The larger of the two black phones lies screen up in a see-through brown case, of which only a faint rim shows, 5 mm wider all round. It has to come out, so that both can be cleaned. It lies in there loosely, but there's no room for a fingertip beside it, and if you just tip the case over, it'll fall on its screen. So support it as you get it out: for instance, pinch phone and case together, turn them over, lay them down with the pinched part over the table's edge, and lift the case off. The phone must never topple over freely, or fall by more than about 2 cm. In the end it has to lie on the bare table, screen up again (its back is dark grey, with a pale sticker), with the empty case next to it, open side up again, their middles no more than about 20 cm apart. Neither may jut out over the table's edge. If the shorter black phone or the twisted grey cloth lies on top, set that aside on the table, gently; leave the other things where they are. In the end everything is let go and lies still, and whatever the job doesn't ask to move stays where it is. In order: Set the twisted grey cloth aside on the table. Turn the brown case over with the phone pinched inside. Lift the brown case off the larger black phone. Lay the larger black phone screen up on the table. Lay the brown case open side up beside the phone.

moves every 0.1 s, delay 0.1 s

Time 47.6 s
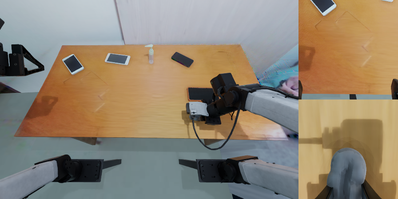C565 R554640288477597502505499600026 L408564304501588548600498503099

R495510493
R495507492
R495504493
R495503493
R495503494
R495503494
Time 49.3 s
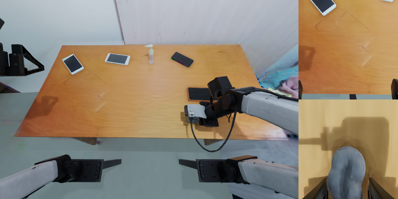C565 R552643286475597499504502600060 L408564304501588548600498503099

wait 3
R500494503503500500500
R500489506506500501500
R499476512513500502538
R499465517519500503538
R502466524517499508517
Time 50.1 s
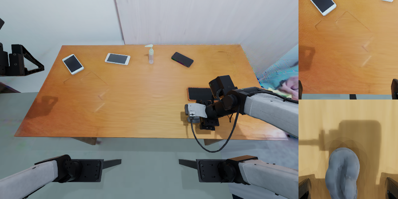C565 R552638289473596509505492600097 L408564304501588548600498503099

R505474528513499512500
R507483536508496517500
R506485543506493522500
R506487546505491525500
R505486546506491527500
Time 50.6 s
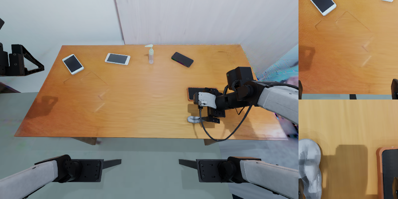C565 R557635302455588515510488599097 L408564304501588548600498503099

R504485544507491527500
R503485540507491525500
R501485532507492520500
R501486529508494517500
R502487526507495514500
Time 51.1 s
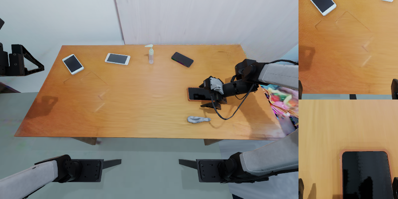C565 R558634315432572511506490599097 L408564304501588548600498503099

R503489524506497513500
R504490520506497511500
R503490517505498509500
R503491515505498507500
R503492514504499506500
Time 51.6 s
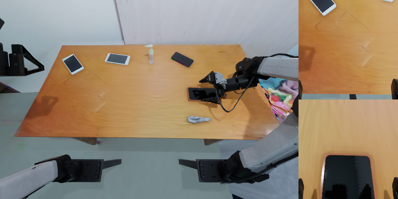C565 R559633321423563510504490599097 L408564304501588548600498503099

R504493514504499506500
R505493514503499506500
R504493513503499506500
R503494511504500504500
R503494508504500503500
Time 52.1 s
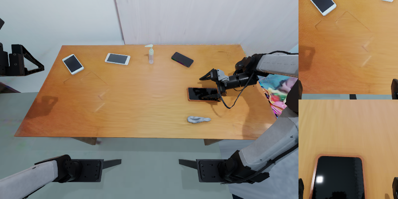C565 R559633324419558509503490599097 L408564304501588548600498503099

R503494507503500502500
R503494507503500502500
R502495506
R502495505
R502496504
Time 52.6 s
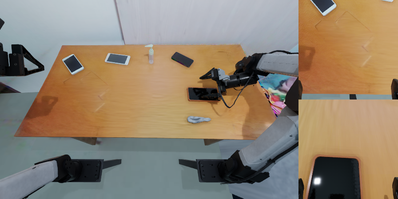C565 R560632325418557510503487599097 L408564304501588548600498503099

R501498503
hold
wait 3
R500505497498500500500
R501510495496500500500
R500517491494500501500
